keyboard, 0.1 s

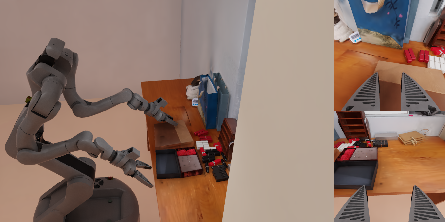R -84 1240 1203, 74 67 7, 10 0 -100, 119. L 44 1240 1693, 67 67 31, 43 0 -90, 59. Base. Camera 1328, 0 56 83, 100 0 0

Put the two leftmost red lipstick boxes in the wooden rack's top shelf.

R> x1 B 4 -3 0.0
